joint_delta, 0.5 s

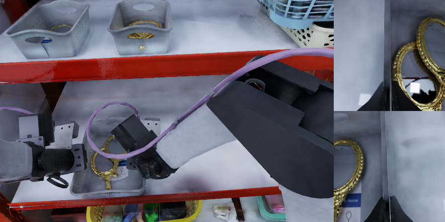R joints 54 111 54 4 24 43, 311 82 50, 65 21 -73, 12 -98 -17, 4. L joints 13 77 19 6 12 -1, 290 262 50, 63 -7 -77, 11 -98 18, 4. Camera -81 -11 566, 74 5 -67, 5 -100 -3

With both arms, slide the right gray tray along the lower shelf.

R508507512488526505496 L498504490527488518496
